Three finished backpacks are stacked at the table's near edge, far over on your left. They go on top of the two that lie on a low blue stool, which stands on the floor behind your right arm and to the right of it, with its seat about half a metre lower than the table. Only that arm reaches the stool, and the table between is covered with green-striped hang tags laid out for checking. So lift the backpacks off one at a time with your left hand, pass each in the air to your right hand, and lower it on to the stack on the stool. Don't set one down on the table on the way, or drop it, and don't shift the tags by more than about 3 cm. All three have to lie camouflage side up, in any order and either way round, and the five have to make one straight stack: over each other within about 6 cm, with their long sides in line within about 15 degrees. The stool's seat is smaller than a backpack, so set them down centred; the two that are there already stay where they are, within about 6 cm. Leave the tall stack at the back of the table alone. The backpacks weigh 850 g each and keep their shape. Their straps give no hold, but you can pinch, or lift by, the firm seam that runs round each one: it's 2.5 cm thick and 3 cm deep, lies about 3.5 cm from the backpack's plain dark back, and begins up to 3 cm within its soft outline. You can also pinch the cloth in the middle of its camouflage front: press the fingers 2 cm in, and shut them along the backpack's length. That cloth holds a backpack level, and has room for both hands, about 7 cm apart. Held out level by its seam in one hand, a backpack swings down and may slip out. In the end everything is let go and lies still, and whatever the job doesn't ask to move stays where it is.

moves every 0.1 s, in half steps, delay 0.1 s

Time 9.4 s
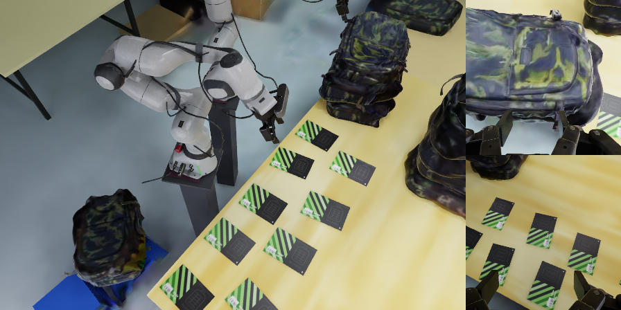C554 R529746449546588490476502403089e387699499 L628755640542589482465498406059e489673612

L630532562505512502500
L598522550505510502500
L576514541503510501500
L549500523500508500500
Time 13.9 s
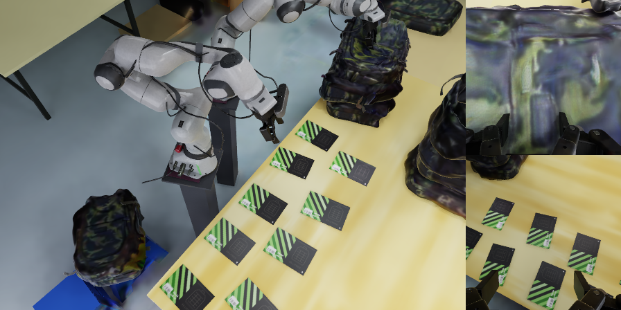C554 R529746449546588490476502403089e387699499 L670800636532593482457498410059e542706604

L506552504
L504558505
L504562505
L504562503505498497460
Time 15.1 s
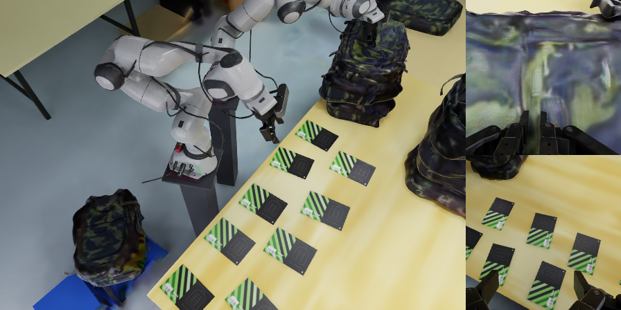C554 R529746449546588490476502403089e387699499 L672802639536592483458500409017e543707604

L489560486503502505483
L489538486503502505490
L489518486503502505490
L489500486503502505490
L489480486503502505490
L489460486503502505490
L489438486503502505490
L489416487
L492396488
L495382494
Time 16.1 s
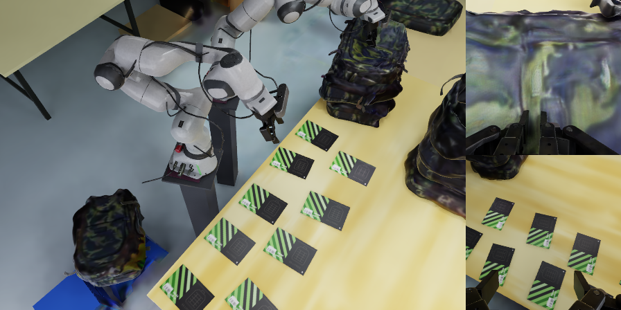C554 R529746449546588490476502403089e387699499 L671800637533593483455499410017e542706605

L497376499
L496386500502494499490
L494398501502494499490
L496420500502494499490
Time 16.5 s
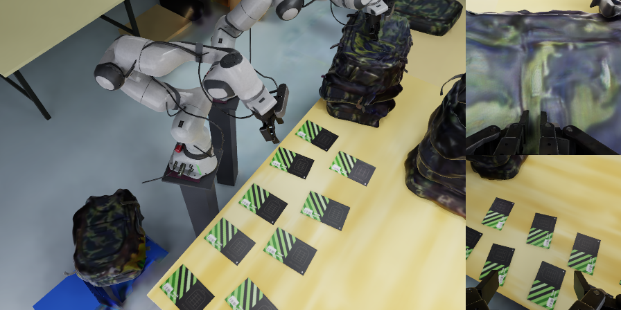C554 R529746449546588490476502403089e387699499 L671790637533593482455499411017e540703605

L496438500502494499490
L496448500504494498490
L496452502504494498490
L498452501504494498490
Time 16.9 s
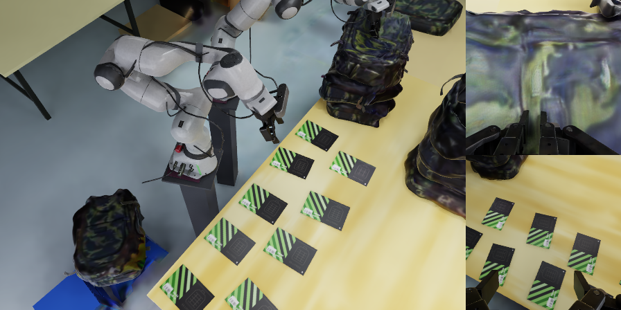C554 R529746449546588490476502403089e387699499 L671787637532593482455498411017e539702605

L498452501503494496490
L497456499
L496466497
L495482498
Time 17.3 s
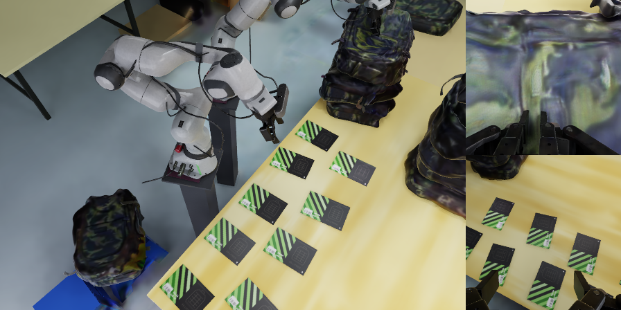C554 R529746449546588490476502403089e387699499 L671782637534593484457500410017e538701605

L492500497
L493512499
L494514501
L498508501
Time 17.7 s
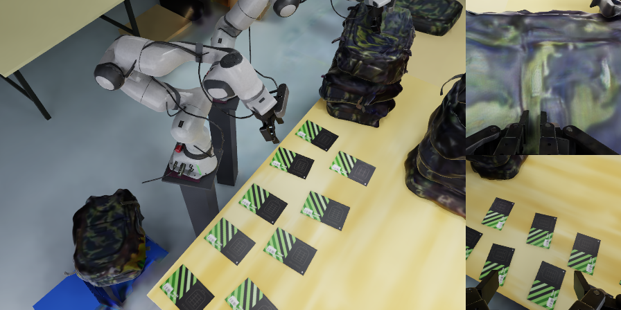C554 R529746449546588490476502403089e387699499 L671780637534593484458500409017e537699604

hold
L504496500
L507496501
L505496502
L505496502
L504496500
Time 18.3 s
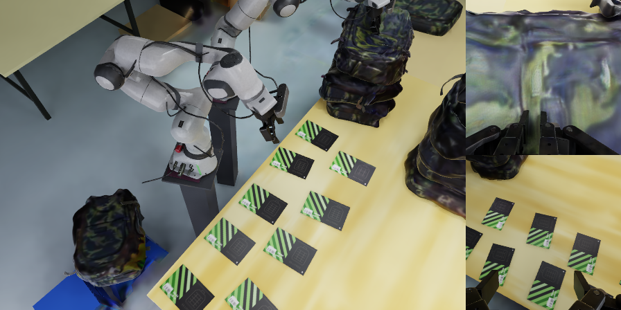C554 R529746449546588490476502403089e387699499 L670781637533593484458500409017e537699604

L503498501
hold
hold
hold
R500500500498500501461 L496498491
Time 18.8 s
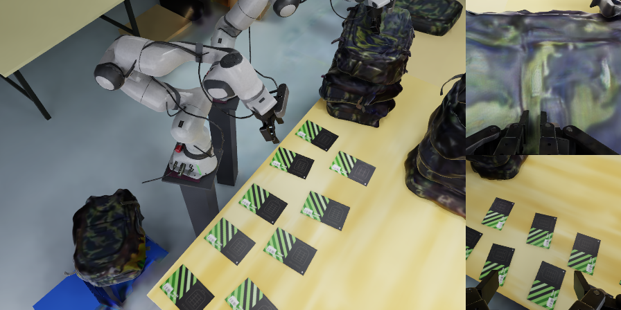C554 R529746449546588490476502403089e387699499 L670781637534593484458500409017e537699604

R500500500496500502461 L491496482500504500490
R500500500496500502463 L480492463500506500490
R500500500496500502473 L468488447500508500490
R503502496497504504483 L452484423498512501490
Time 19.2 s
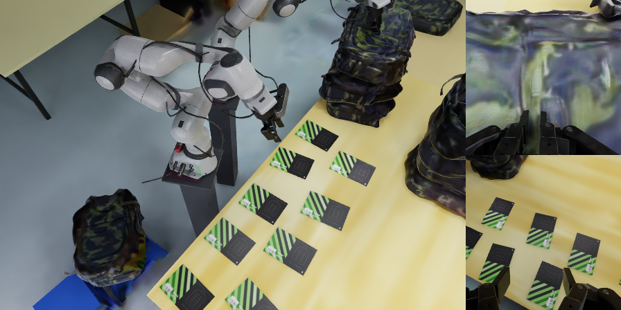C554 R530746449546588490476501403062e387699499 L670780634534593484456501410017e536698603

R504502494498508505493 L439480405498514501490
R506504490501512506500 L423478382498518501490
R508502485502518508500 L410476366498520501490
R515500480502522513500 L396480344498524501490
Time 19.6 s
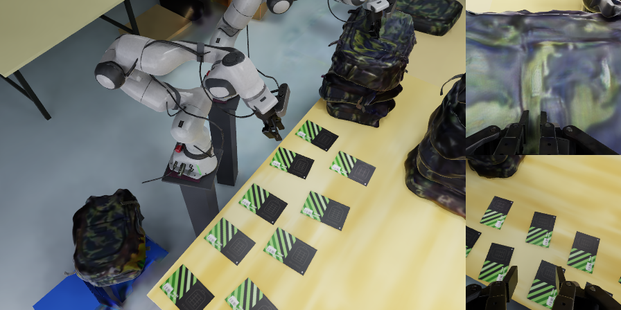C554 R530747450545589489474501403049e388698499 L664778621533593482450501413017e529692600

R517498476503526516500 L388482332496526502490
R523500473505532520500 L381488324496528502490
R524502473509536522500 L381492324496528502490
R528502471510542526500 L383500328497528499490
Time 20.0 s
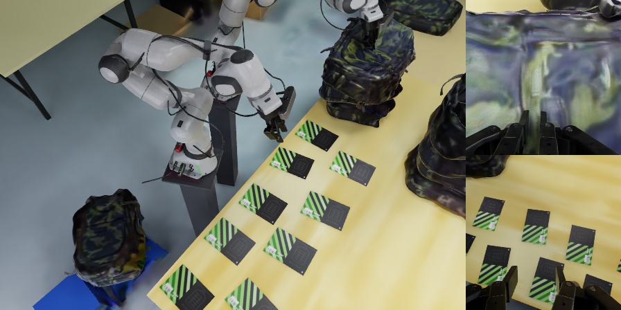C554 R532748448539591485463501407049e394692500 L651776596529593477437500422017e517683596

R532504469513546527500 L387506330497528499490
R534504470516548528500 L390514333498526501490
R536506469518550529500 L394520336500526500490
R539506470522550527500 L397522337500528500490
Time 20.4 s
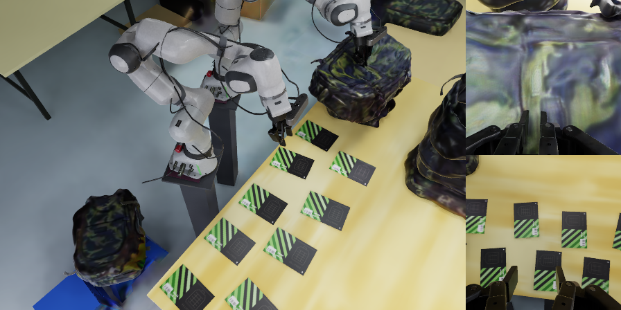C554 R535750444525595483444500417049e407684501 L635777568524593472424500435017e507678595

R542506473524552526500 L402522339500528500490
R544506476527552523500 L400520340500530500490
R543506479528552522500 L404516342500530500490
R544506481528552522500 L402512343499532498490
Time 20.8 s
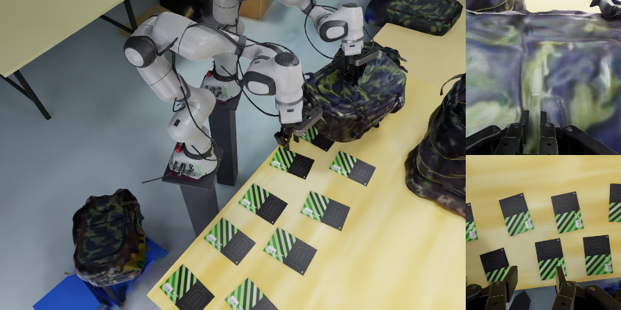C554 R540752440511599488426500433049e423676497 L620782541518593468414500449017e502676592

R545504483529552519500 L403510345499534498490
R546504484531552518500 L401506346499536498490
R546506484532552516500 L399502347500538500490
R544506485531552514500 L399500347500538500490
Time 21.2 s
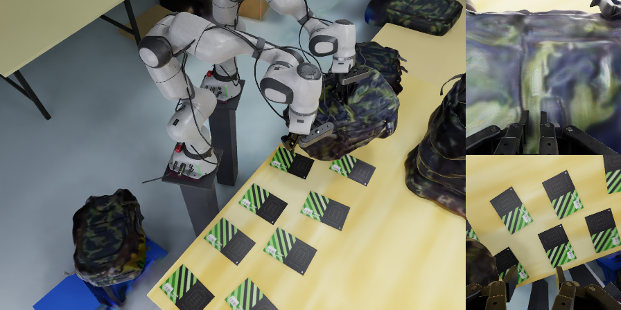C554 R545754437501600499412500453049e436672491 L604784515512593465406500467017e499676588

R544508485533552513500 L399500347500538500490
R543508488534552510500 L402502348500538500490
R544508490535552508500 L406502343500538500490
R544510490535552508500 L416506350500536500490
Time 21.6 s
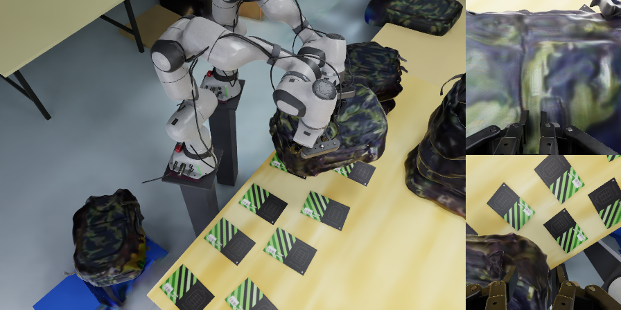C554 R550757435498599514403501476049e448671484 L585784492505593463401500487017e496676584

R543512492534552506500 L424508352500532500490
R544522503535550503500 L436512369501528502490
R545532514534550501500 L447512381502524504490
R537550540527538500500 L461512401502518504490
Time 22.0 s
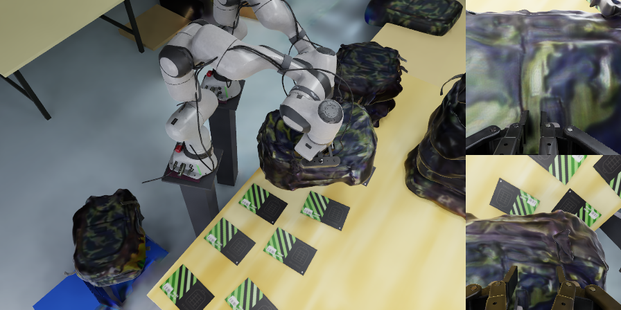C554 R556762435501596529400501501049e455671478 L569784471500593462400502506017e496678579

R531566560516524501500 L471510416502514504490
R522578569509514500500 L483508437503508505490
R515584573504510500500 L492508451503504505490
R510576562502508499500 L502506468503502505490
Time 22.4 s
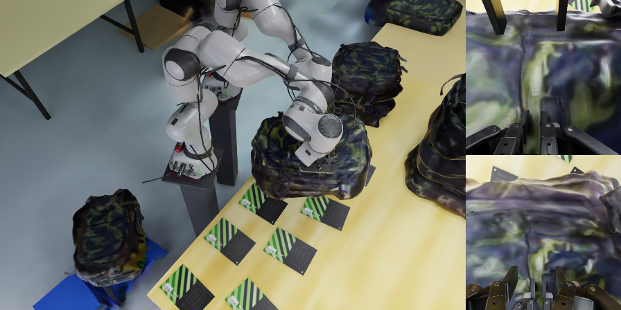C554 R560772442504593536401500511049e459672476 L562785460497592462401503515017e497680574

R507570550502508499500 L507506479503498505490
R504556536504506498500 L511504486503498507490
R504548527504506498500 L512504488503496507490
R503534521504506498500 L512502488501496506490
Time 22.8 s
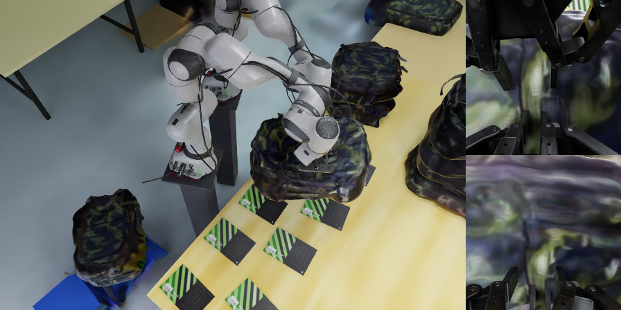C554 R561783449504593536401499512049e460672476 L561786459496593462401503516017e498681573

R504526518504506498500 L514502487501496506490
R504514513 L512500488501496506490
R503506512 L511500490500496504490
R503502510 L507498492
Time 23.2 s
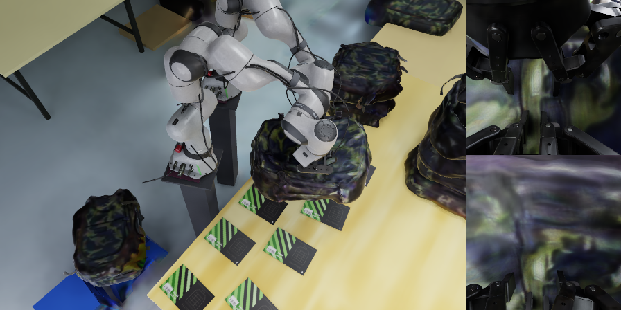C554 R561787450504593536401499513049e461672475 L562786458495593463401501516017e499681572

R503502510 L502498495
R503502510502504499460
R503500510502502499460 L496498500
R500500509502502499460 L496498500
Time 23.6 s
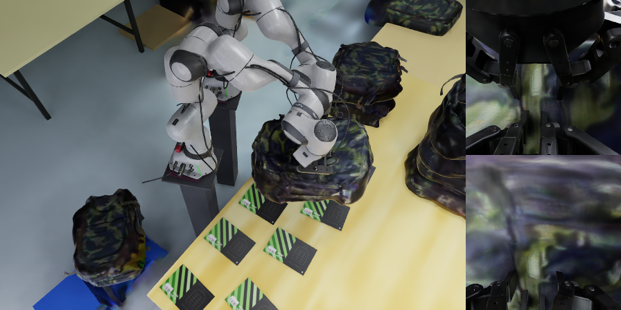C554 R562787450505593536401500513042e462672475 L563786457494593463401500514017e500682571

R499502507502502499464 L496496500
R497500504502502499474 L496494500
R498500501500502500483 L495494498
R498500501500502500484 L495494498
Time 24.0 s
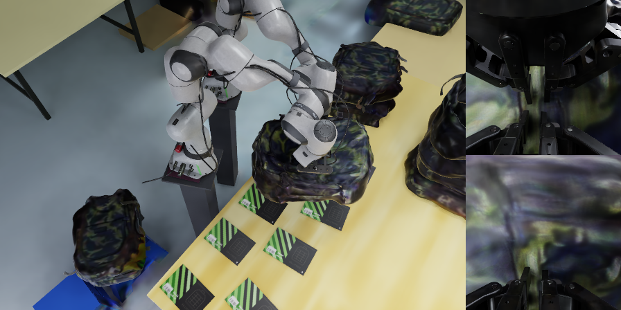C554 R562787451505593537401500514017e462672476 L563787457494593463401500514017e500682571

R498500501500502500484 L495494498
L496494500
L498494501
L499494503
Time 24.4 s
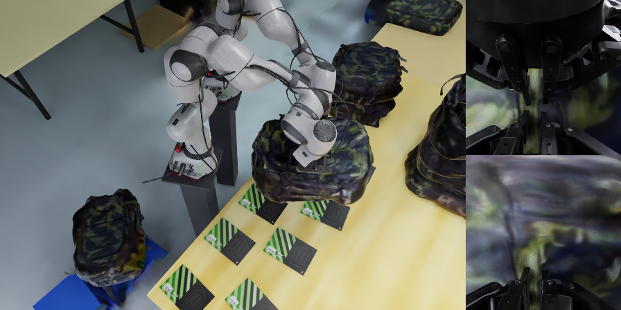C554 R562787451505593537401500514017e461672476 L562787457494593463401499515017e500682571

L501494502
L501494502
L502494504
L502496504
L502496504
L500498504
